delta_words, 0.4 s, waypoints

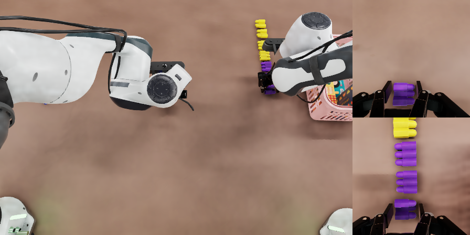R 345 874 470, 0 100 -1, 100 0 0, 51. L -35 873 444, -1 91 42, 100 1 0, 51. Camera 892, 0 93 38, 100 0 0

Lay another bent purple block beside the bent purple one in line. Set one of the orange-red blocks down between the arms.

R left 2 up 30 near 1 tipaway 0 close 1 L left 9 up 33 near 12 tipaway 0 open 1
